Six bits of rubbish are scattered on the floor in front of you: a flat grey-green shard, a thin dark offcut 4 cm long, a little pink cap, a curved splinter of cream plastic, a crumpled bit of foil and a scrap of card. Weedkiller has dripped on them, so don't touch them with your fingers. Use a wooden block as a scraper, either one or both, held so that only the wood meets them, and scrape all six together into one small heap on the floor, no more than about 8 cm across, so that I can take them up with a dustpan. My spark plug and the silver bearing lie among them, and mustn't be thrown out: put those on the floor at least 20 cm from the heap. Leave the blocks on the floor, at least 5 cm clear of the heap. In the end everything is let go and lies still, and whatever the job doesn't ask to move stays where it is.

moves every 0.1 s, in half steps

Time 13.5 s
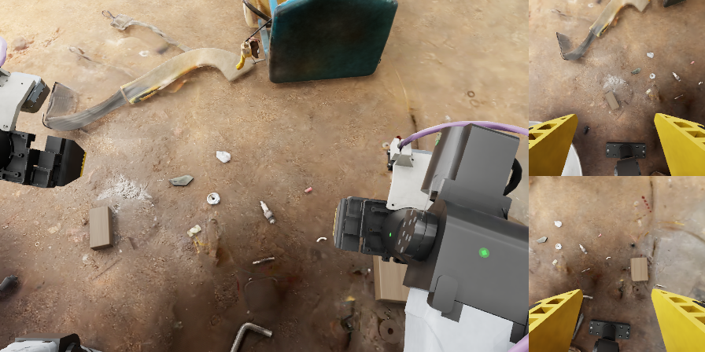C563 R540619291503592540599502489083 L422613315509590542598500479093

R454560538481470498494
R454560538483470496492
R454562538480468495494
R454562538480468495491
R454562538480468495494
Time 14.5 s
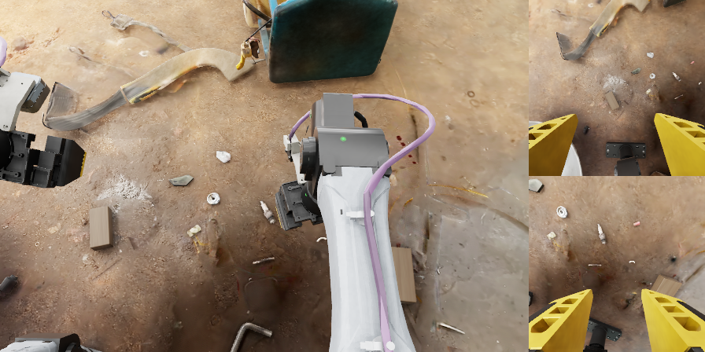C563 R518645307493599512596503528057 L422613315509590542598500479093

R455546544485466489494
R456546539487468489492
R455552536485468489495
R460556530487472489494
R464560531487474491500
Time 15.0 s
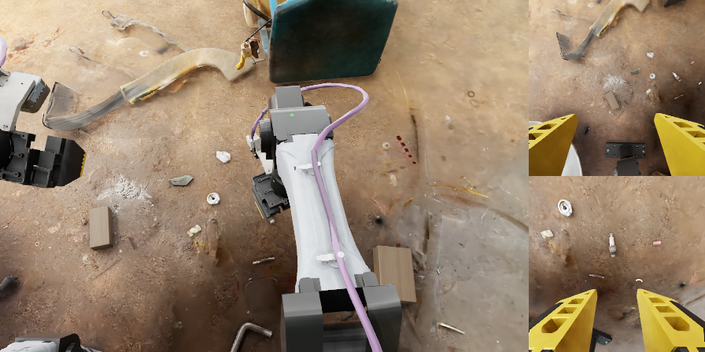C563 R509656315496600503590503543047 L422613315509590542598500479093

R480540517492482492500
R483538516496488493500
R487534515499492494500
R485542514497492495500
R489540507495494495500
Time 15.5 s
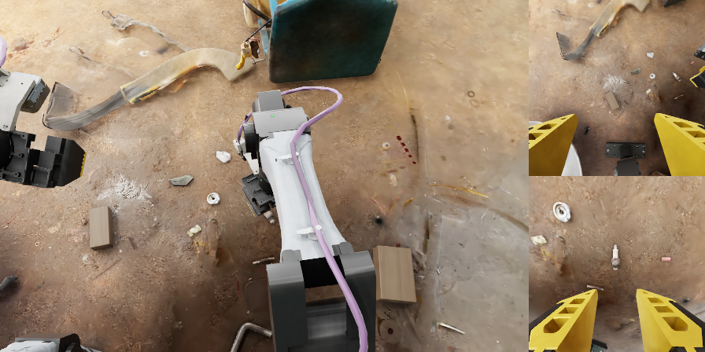C563 R504665319498600501587501550045 L422613315509590542598500479093

R492538502495496495500
R496532499495498495500
R495536495493498496500
R496538493491498496500
R495538489491498496500
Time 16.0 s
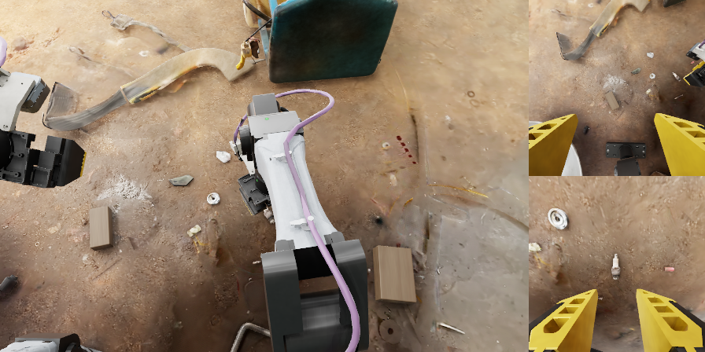C563 R502668321498600503586501551045 L422613315509590542598500479093

R495534489491498496500
R495532489491498496500
R495532489491500496500
R499526486491500496500
R501522485490500494500
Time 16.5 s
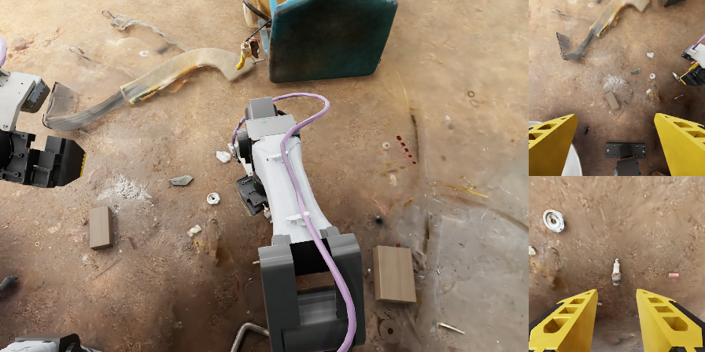C563 R501671322498600503586501551045 L422613315509590542598500479093

R500518484491500496500
R500518484491500496500
R502518483491500496500
R502518483488500495500
R503514485491500496500
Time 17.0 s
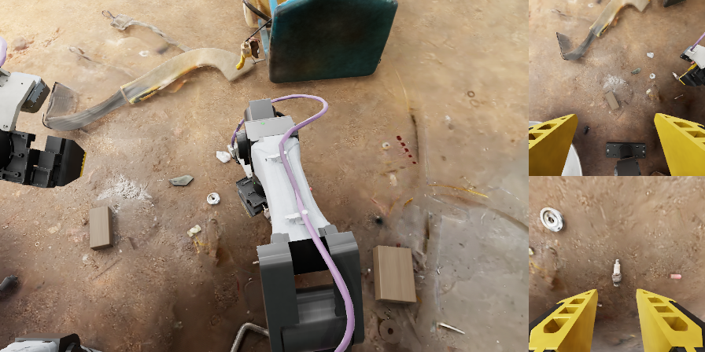C563 R501673322498600502586501552045 L422613315509590542598500479093

R503510485491500496500
R503500489493502498500
R503498489
R502496493
R500496498
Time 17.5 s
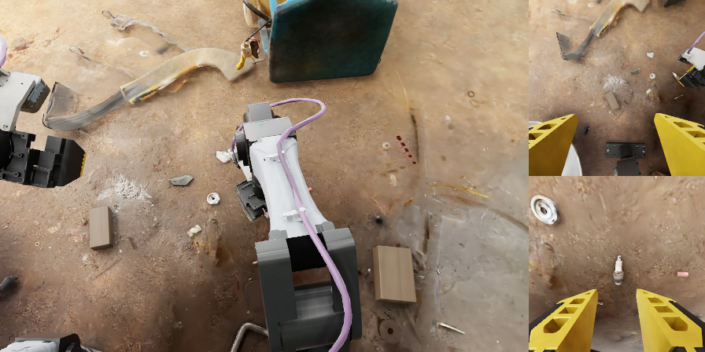C563 R502674320500600498586501551045 L422613315509590542598500479093

hold
R499496504
R499496506
R498496507
R499496506
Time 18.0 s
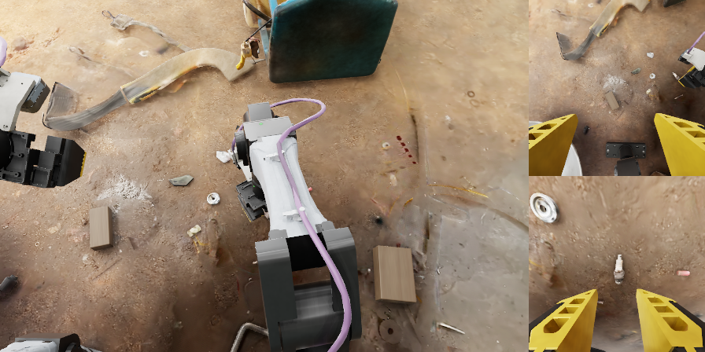C563 R502674320500600497586501551045 L422613315509590542598500479093

R499498504
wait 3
R499516502
R499530504
R499542504
R499546502
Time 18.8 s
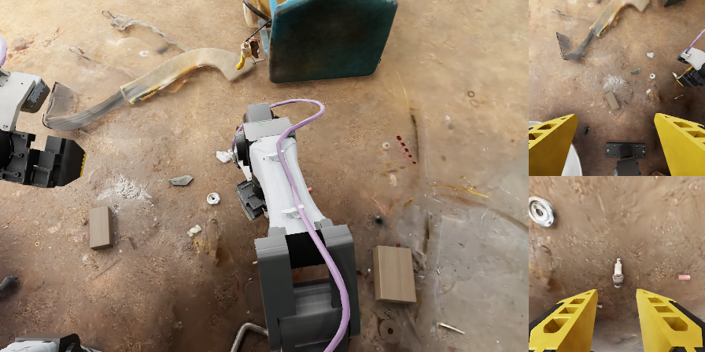C563 R501676321500600498586501551045 L422613315509590542598500479093

R500542500
R500536500
R500532500
R500532498
R501534498
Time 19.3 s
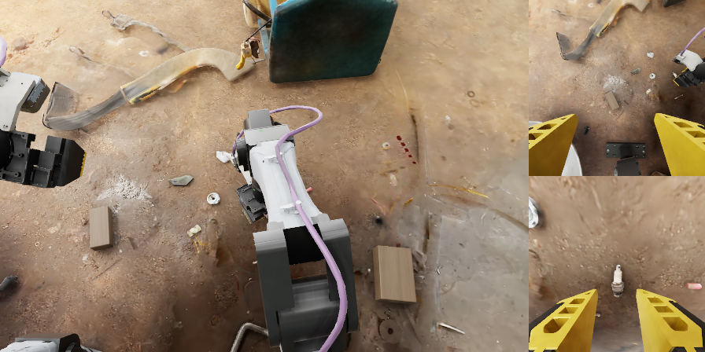C563 R501680321500600498586501551045 L422613315509590542598500479093

R501536496
R501530496
R501524496
R501518498
R501516496
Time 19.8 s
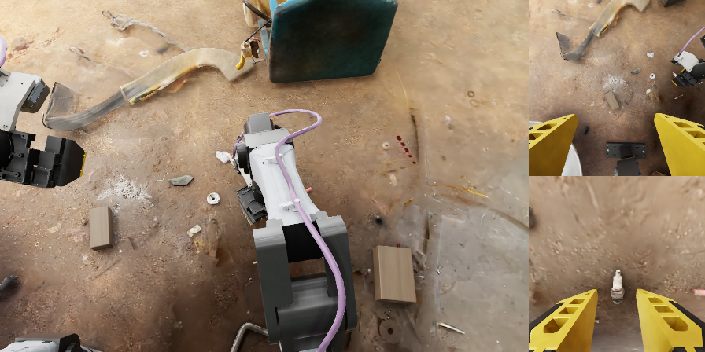C563 R501683321500600499586501551045 L422613315509590542598500479093

R501516494
R501516494
R501512494
R500506498
hold
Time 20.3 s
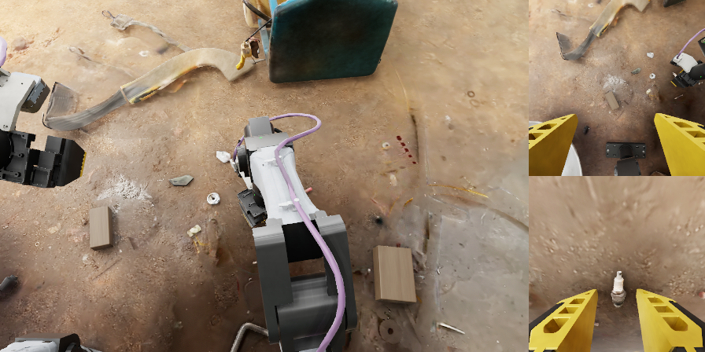C563 R501684321500600498586501551045 L422613315509590542598500479093

hold
hold
R500502498500500500494
R501500498500500500494
R500500500500500500488
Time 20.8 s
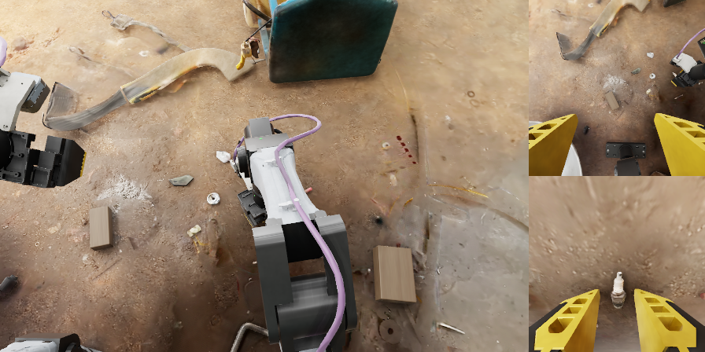C563 R501685321500600498586501551040 L422613315509590542598500479093

R500498500500500500488
R500498500500500500488
R500498500500500500488
R500498500500500500488
R500498500500500500489
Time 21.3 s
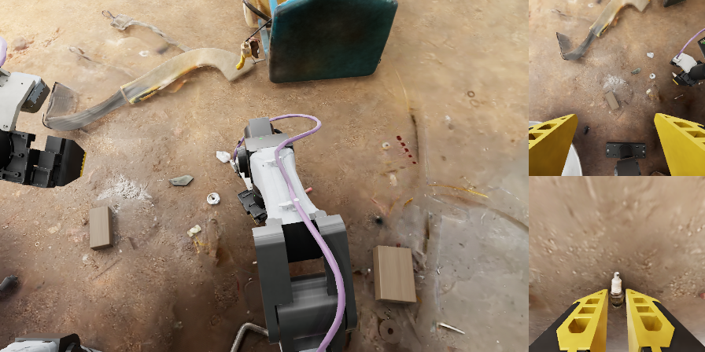C563 R502685321500600498586501551018 L422613315509590542598500479093

R500498500500500500490
R500498500500500500494
R500498500500500500494
R502470500500500500494 L520520505494500501495
R504442499500500500504 L540540511488500503495
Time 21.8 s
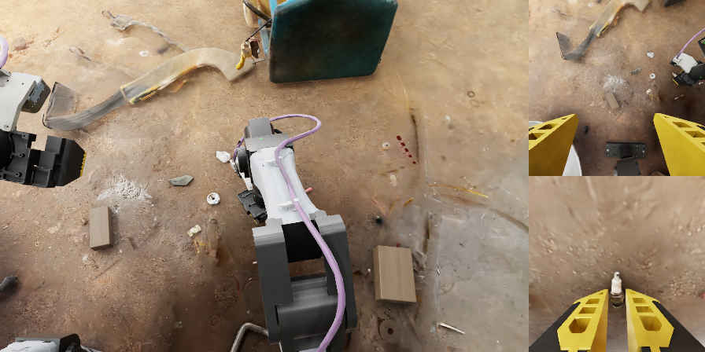C563 R502685321500600498586501551018 L422613315509590542598500479091

R514416499 L555560515483500504491
R525398500 L559568521481498505494
R550410492 L555566524481494505492
R574422484504502501500 L555562524483492506494
R594436481 L555564524483492506491
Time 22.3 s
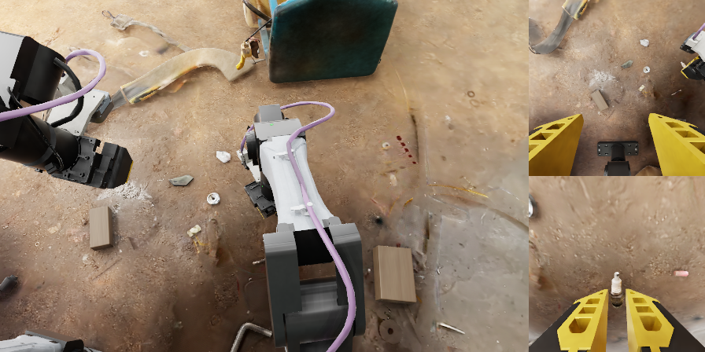C563 R505677320500600496587502550018 L435626317508595529597499475079

R600450480504502501500 L557566521483492506494
R595464475 L555566522483492506492
R588470474502496500500 L556566519483494506495
R587468475504496501500 L556566519483494506492
R589464478506496501500 L558566517481494507494
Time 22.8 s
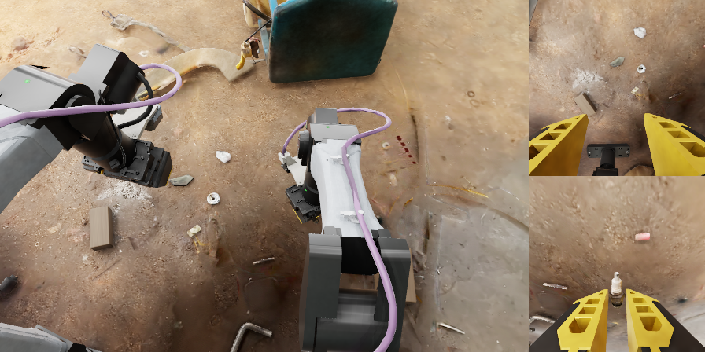C563 R526675317499600495590503544018 L448640321504599515597499475065

R590462482508496500500 L558564519481494507492
R591464484508496500500 L560558520483496506494
R588466483508494500500 L563552522486496503492
R588466483508494498500 L562552520486496503494
R588466483508494498500 L560556516486496503494
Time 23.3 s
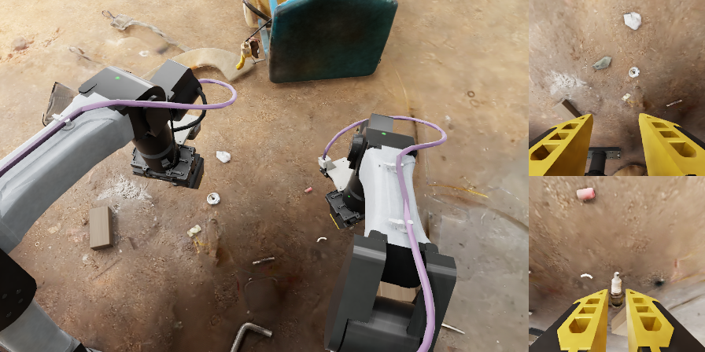C563 R544675314498600495591503542018 L460654325500600503597501476053

R589466485508496498500 L557562515486496501500
R592466488508496498500 L550568512490496500500
R592466490508496498500 L547572509494496499500
R592470490506496499500 L545574508
R589480487 L542582504
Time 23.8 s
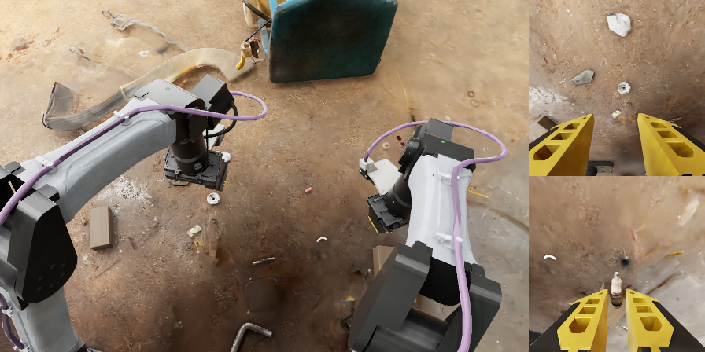C563 R560671312499600500592501539018 L468666329498600500597502477051

R588490483 L528566495
R587496479497494503500 L515544492494498499500
R585498477497496503500 L508520492
R585500477 L505512488494500499500
R568524482 L503512485492500500500
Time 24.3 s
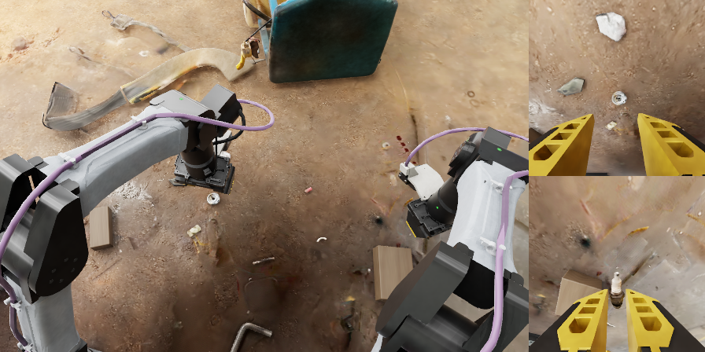C563 R578672309500600500593500537018 L471673330499600502597501477051

R550548484497494503500 L503512485492500502500
R528562489499494502500 L503510485492500502500
R520566497500494500500 L501510485492500502500
R514556499502494500500 L499508488494500501500
R515546503503496497500 L497504488
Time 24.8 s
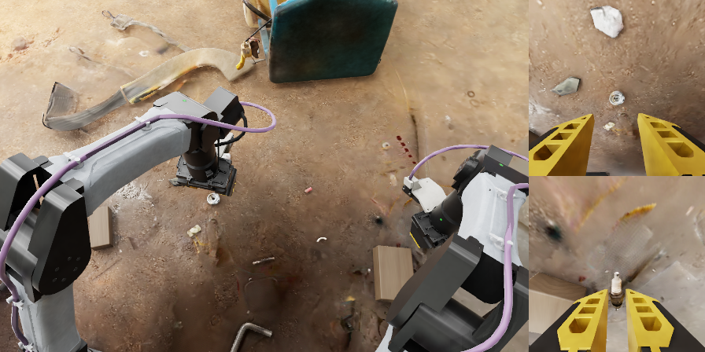C563 R583683307498600498593503537018 L472674329500600500597500477051

R515526503503496497500 L496502491
R513514501 L496500493
R512508499502496500522 L497498497
R509508496500496500522 L497498497
R509508496500496500515
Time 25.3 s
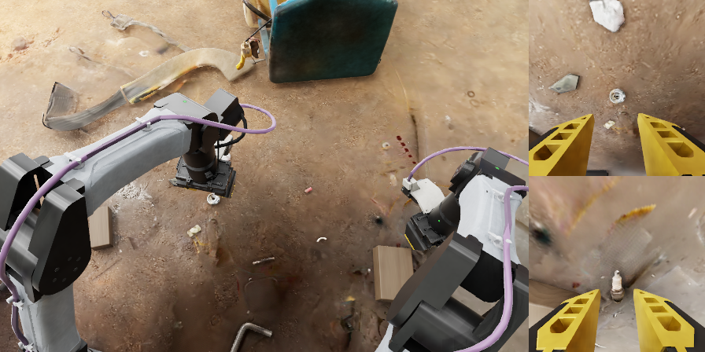C563 R584684308499600499593502538038 L471674328499600498597501477051

R509508496
R507506494
R505506495
R501504496
hold
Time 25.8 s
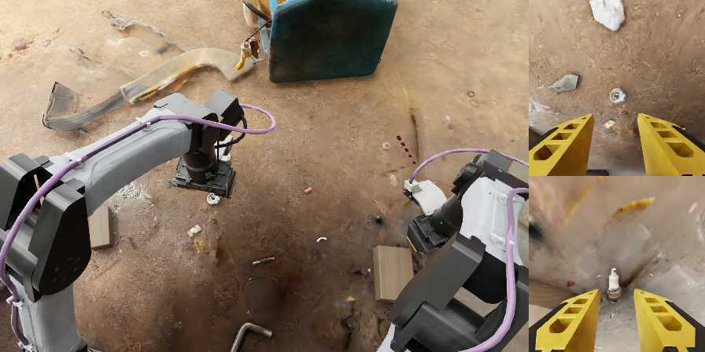C563 R585685307499600499592501539039 L471674328499600498597501477051

R498476499
R500450500
R497426495502504501500
R494406491507506502500
R477414473518514506511
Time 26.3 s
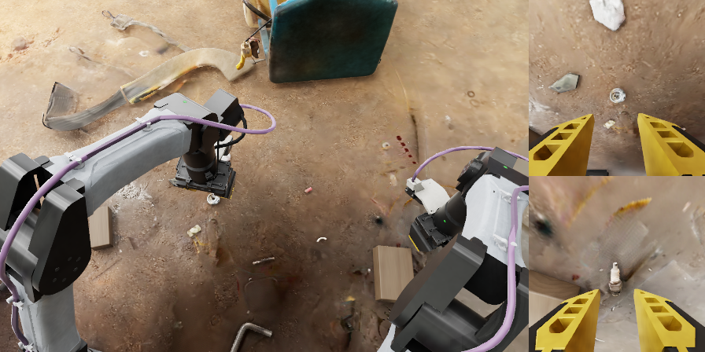C563 R585682306497600498592503539041 L471674328499600498597501477051

R465416457529522507511
R453422452541530509515
R457434465549534507509
R462446478555536505514
R464454486559536504509
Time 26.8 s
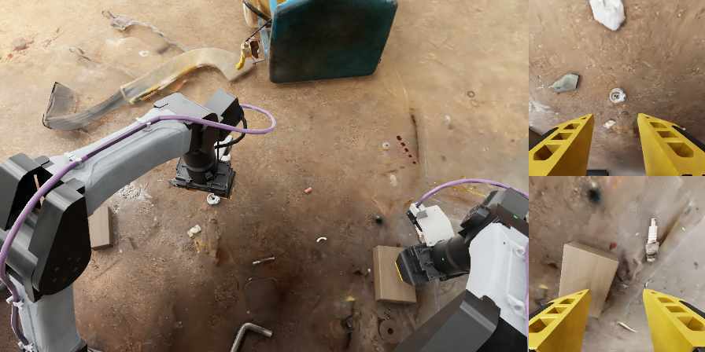C563 R575677290491599513597506524064 L471674328499600498597501477051

R466454488560536502514
R469450491562536499509
R486448512550526496505
R491448514548524495509
R494452516546522495509
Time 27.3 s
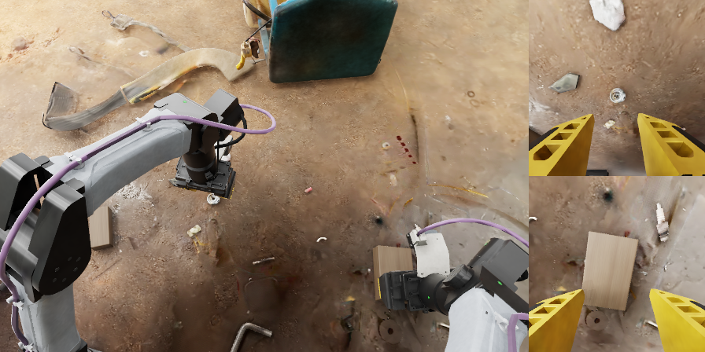C563 R568676282494594535600503508082 L471674328499600498597501477051

R484458502543522498505
R490456509536516497500
R496454517534514496509
R498456517532514494509
R494460510530514497505
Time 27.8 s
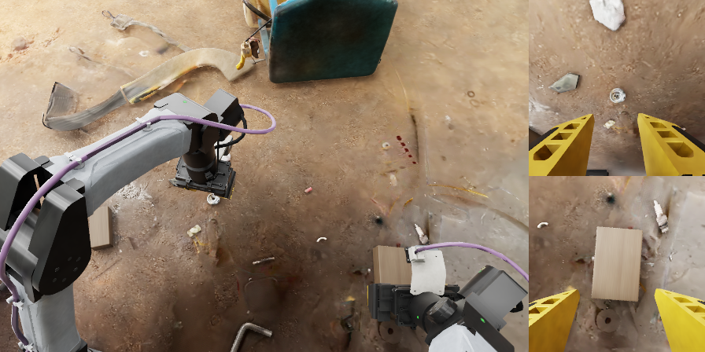C563 R564675278498589545600503500092 L471674328499600498597501477051

R496458509530512495500
R498458511530512495500
R497460511530510495500
R497460511528510495500
R500460516526508496500
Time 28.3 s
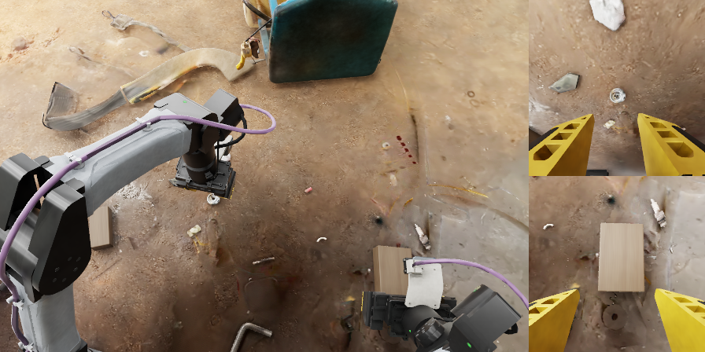C563 R562675276501586551600502495092 L471674328499600498597501477051

R505460519522506497500
R506462523520504497500
R505462521519504495500
R505464521517502496500
R505464519517502496500
